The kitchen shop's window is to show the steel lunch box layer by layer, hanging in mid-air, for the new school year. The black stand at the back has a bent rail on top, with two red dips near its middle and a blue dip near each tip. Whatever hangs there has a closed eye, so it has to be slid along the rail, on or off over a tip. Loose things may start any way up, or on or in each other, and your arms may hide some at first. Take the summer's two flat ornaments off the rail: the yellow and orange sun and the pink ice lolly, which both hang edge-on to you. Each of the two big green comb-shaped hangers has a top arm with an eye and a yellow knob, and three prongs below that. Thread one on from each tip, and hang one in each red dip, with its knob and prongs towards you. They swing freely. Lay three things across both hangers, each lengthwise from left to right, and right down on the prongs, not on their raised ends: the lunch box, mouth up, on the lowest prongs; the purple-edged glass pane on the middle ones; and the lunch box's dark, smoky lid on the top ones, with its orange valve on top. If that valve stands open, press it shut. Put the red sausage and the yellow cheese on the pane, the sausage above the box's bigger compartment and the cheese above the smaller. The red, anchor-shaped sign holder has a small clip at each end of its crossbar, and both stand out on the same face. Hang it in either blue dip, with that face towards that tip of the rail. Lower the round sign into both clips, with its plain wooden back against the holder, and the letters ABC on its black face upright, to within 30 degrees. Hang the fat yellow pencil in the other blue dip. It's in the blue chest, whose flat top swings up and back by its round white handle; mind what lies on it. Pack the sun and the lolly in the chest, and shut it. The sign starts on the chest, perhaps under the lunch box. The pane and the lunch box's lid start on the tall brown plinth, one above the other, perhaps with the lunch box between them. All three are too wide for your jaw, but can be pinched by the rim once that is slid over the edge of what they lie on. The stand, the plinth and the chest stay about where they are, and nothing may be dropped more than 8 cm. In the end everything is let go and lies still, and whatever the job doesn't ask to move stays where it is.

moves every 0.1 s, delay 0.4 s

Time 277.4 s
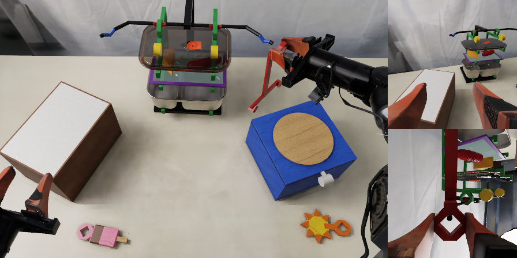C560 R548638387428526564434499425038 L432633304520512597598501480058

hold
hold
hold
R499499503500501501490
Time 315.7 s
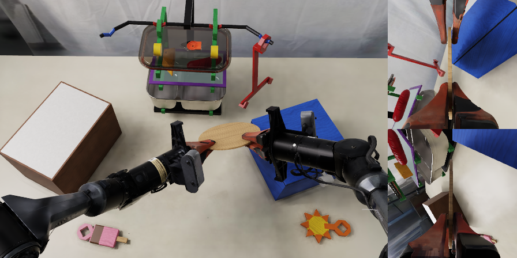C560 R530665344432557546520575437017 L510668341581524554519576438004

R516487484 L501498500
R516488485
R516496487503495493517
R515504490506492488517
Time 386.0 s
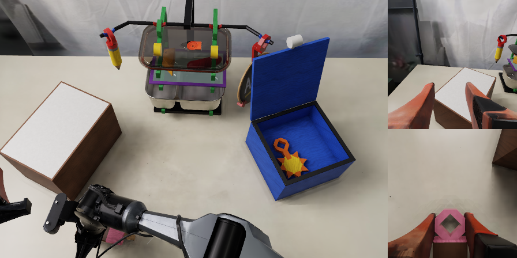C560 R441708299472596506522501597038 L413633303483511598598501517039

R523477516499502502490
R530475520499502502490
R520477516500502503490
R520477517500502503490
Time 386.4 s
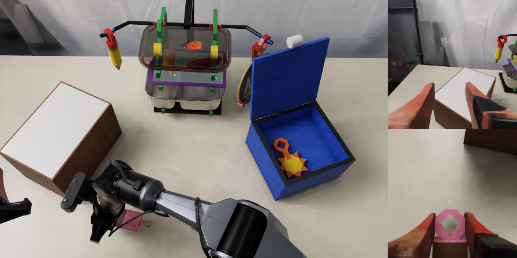C560 R451703306475597502527505596038 L413633303483511598598501517039

R523476517500502503490
R530475520500502502490
R521478516501502503490
R521478516502502503490
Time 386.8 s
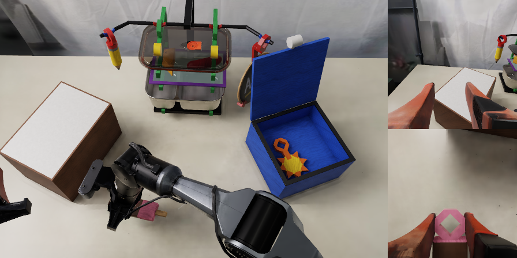C560 R461699311476597500529507595038 L413633303483511598598501517039

R524478516502503503490
R531477520502503503490
R522479516502503503490
R523480516502503503490
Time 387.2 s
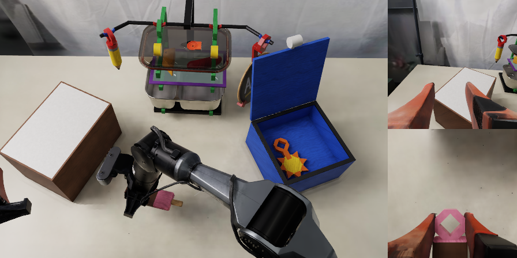C560 R470696316477597499531509595038 L413633303483511598598501517039

R525479515502503503490
R532478518502504503490
R522480514502503503490
R523480514503503503490
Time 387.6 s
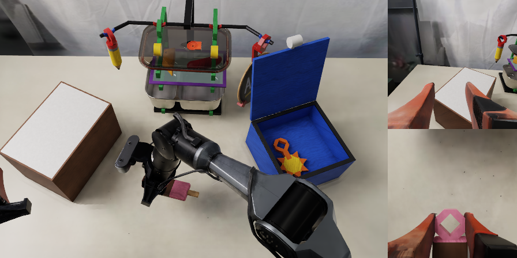C560 R480693322477597499533508594038 L413633303483511598598501517039

R526480514503504503490
R534479517503505503490
R524482514503504503490
R524482513503504503490
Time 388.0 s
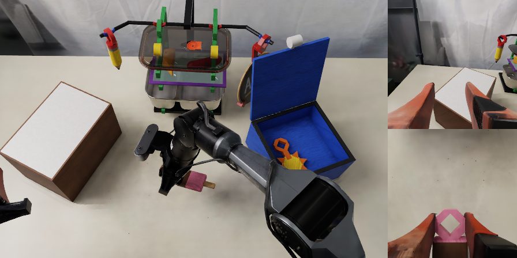C560 R490690327477597500537508593038 L413633303483511598598501517039

R527482513503505503490
R534481515503506503490
R524483512503505503490
R525483512504505503490
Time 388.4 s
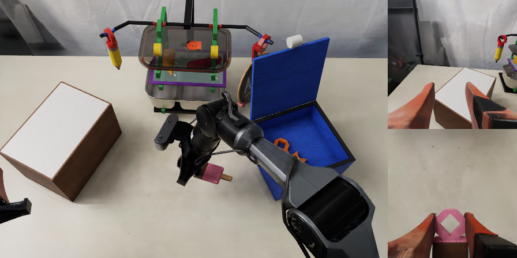C560 R499688331477597502540508591038 L413633303483511598598501517039

R528482513504505503490
R535481515504507502490
R525484512504505502490
R525485511504506502490
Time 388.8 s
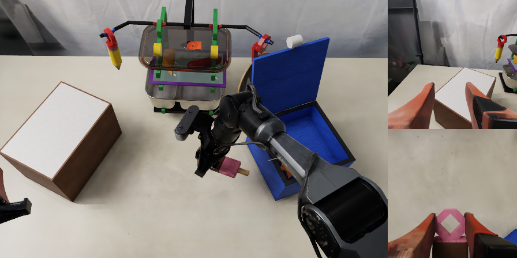C560 R510686336476597504545508589038 L413633303483511598598501517039

R529485512505506502490
R537483515505508502490
R526484512505506502490
R525485513505507502490
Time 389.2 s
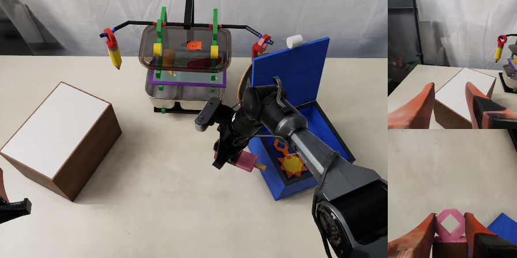C560 R519684339476597506550507586038 L413633303483511598598501517039

R528485515506508502490
R535485518507510502490
R527485515507507502490
R527487516507507502490
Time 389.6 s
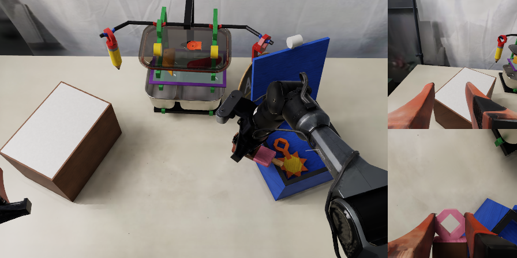C560 R530682343476597509556506583038 L413633303483511598598501517039

R529487520507508502490
R535487524507511502490
R527488520507509501490
R527489521507509501490
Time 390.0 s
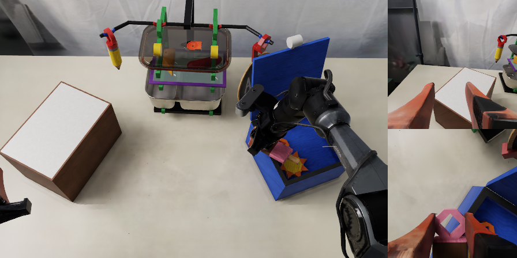C560 R540681347477596513563505578038 L413633303483511598598501517039

R531491523508509501490
R538491526508511501490
R528491522507509501490
R528492523507509501490
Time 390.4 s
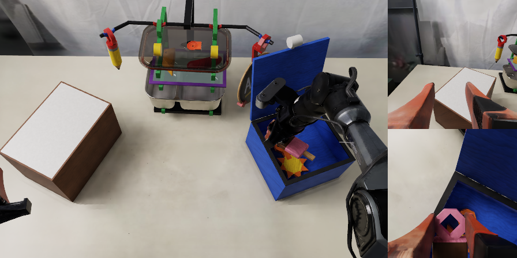C560 R550680351477596517570504572038 L413633303483511598598501517039

R530494524508510501490
R535495527508511500490
R523508520507508500490
R509520512505504500490
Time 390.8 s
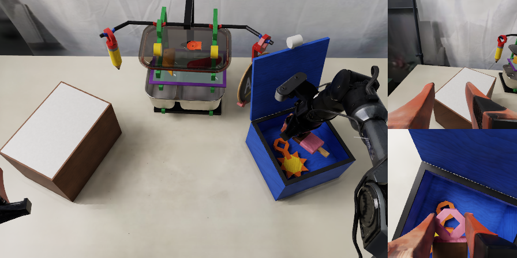C560 R561680357479595522577502564038 L413633303483511598598501517039

R500521507504501500490
R498522505
R498518507503501500490
R498516508504501500490
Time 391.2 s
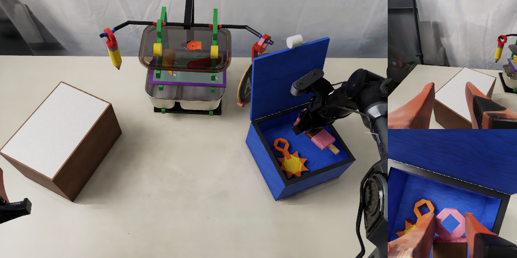C560 R569684361481594527582500558038 L413633303483511598598501517039

R498512508504501500490
R498508507504501500490
R499506507504501500490
R498504507504501500490
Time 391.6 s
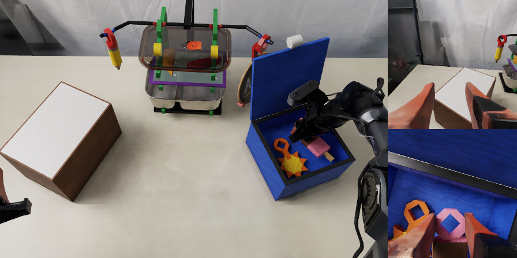C560 R570693361480595526582501558038 L413633303483511598598501517039

R498503507504501499490
R499502507504501499490
R499500507504501500490
R499498507503501500490
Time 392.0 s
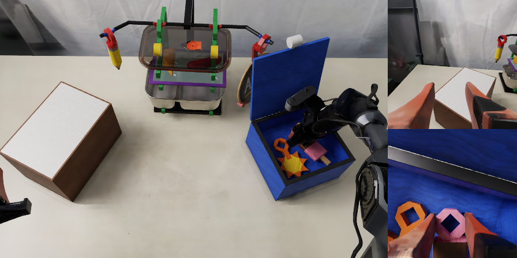C560 R569698360480594526582501558038 L413633303483511598598501517039

R500496508503501499514
R501493509503502499510
R501494509503502499506
R501494508503501499500
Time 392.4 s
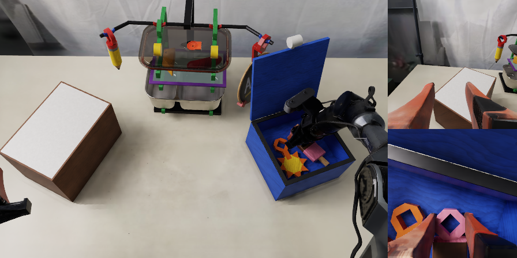C560 R569699361480594528581500558038 L413633303483511598598501517039

R501494507503501499500
R501494507503501499500
R501494507503501499500
R501494507503501499500
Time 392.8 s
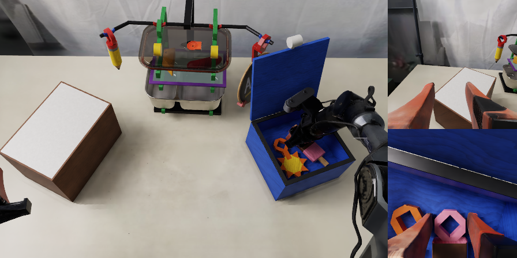C560 R569699361480594528582500558047 L413633303483511598598501517039

R501494507503501499500
R500495506
R500496504
R500497502
R500498501
hold
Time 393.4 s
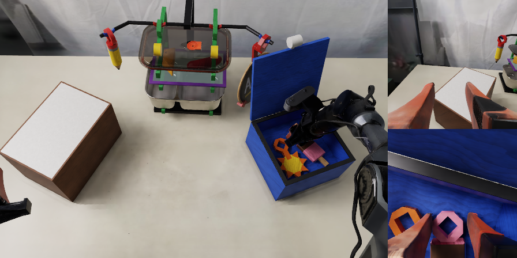C560 R569699362481594529582499557047 L413633303483511598598501517039

hold
R503487496
R505476493
R507464488
R509458483
R507455485501502501500
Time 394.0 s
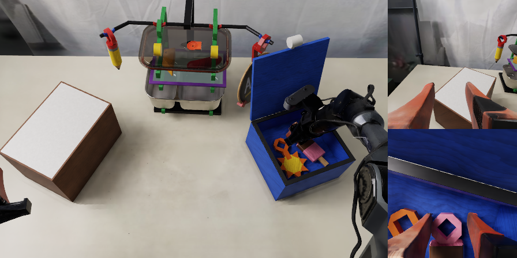C560 R569698363482594530582498557047 L413633303483511598598501517039

R505453488502502502500
R496450500506505504500
R489447510509506505500
R483445516511508507500
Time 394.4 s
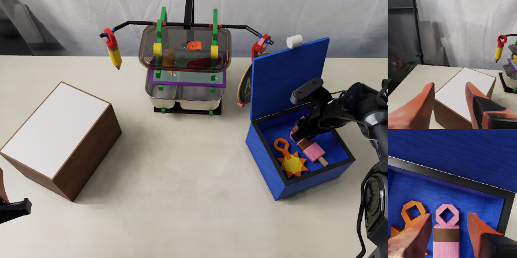C560 R571687361482593532582496557047 L413633303483511598598501517039

R479444517512507508500
R477443517513507509500
R478442516513507510500
R479441516513507511500
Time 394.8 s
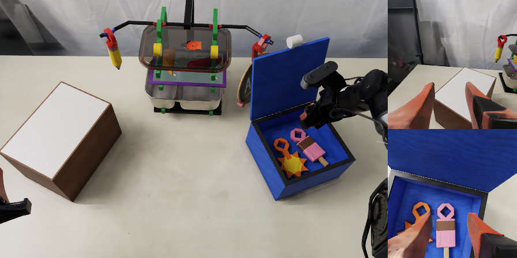C560 R571668364482589543586493551047 L413633303483511598598501517039

R481439517514508511500
R481440519515508512500
R482440520516508513500
R487459515512505509500
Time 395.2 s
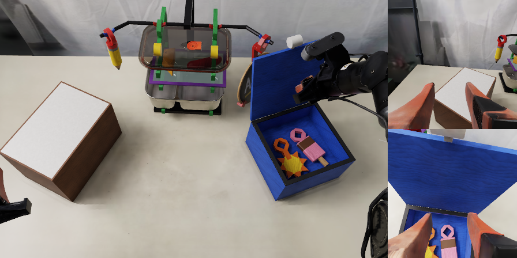C560 R564652371479580556590493544047 L413633303483511598598501517039

R493477507507503506500
R497492502502501503500
R498496500
R498497500
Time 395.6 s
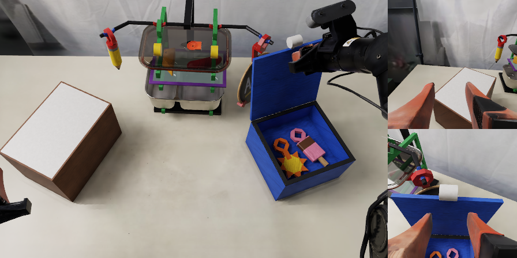C560 R559633378476568570594497535047 L413633303483511598598501517039

R498498499
R499498499
hold
hold
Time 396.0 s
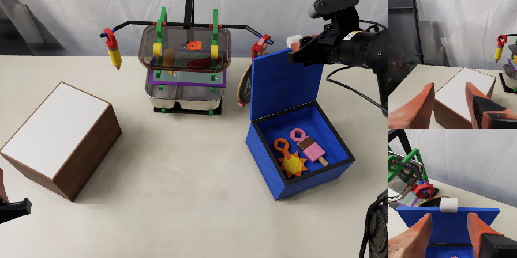C560 R558630380476565572594498533047 L413633303483511598598501517039

hold
hold
R499508508
R498515514499501499500
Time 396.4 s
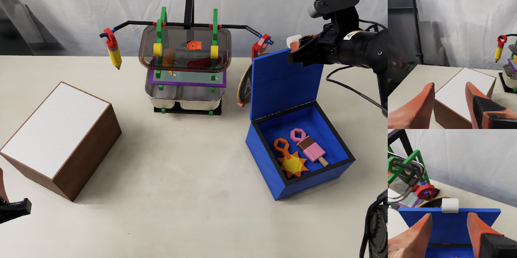C560 R557630380475564572594499533047 L413633303483511598598501517039

R497518517
R497521518
R497519517
R498514513
R499512512
R499511512
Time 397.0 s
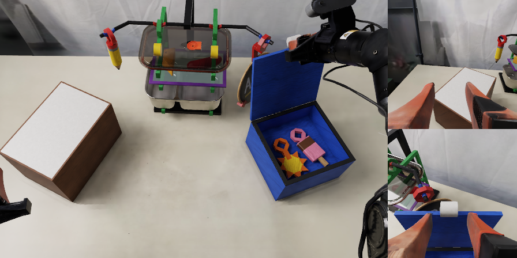C560 R557632382475564573595499533047 L413633303483511598598501517039

R498512512
R499512510
R500510508
R501507506
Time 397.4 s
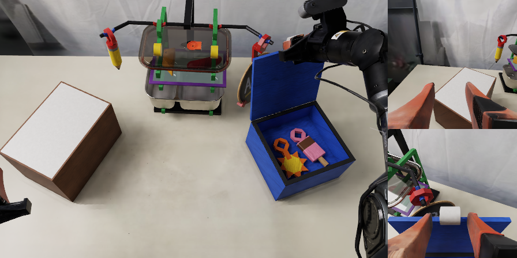C560 R555635385475564572594500533047 L413633303483511598598501517039

R500503503500500499471
R498499501501500499471
R499500501501500499484
R499500501501500499493
